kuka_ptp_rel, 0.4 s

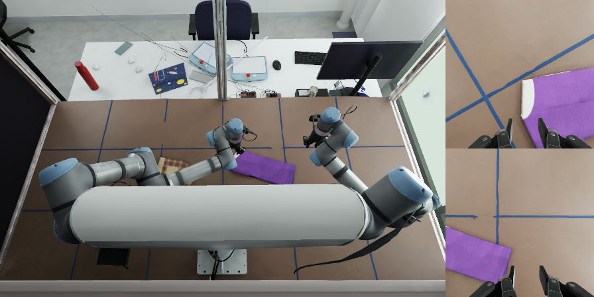R joints 65 -82 113 -99 129 34, 495 -504 220, 0 0 -100, -2 -100 0, 43. L joints -33 -160 -55 -97 -113 -36, 534 -76 84, 0 0 -100, -51 -86 0, 44. Camera -163 -26 1544, 44 1 -90, -1 -100 -2

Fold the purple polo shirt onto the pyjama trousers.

R: PTP_REL {A1 -0.06, A2 0.00, A3 0.07, A4 0.03, A5 0.00, A6 0.00}
R: GRIP(43.4)
L: PTP_REL {A1 0.72, A2 -1.08, A3 5.49, A4 -4.62, A5 0.48, A6 -0.67}
L: GRIP(43.8)
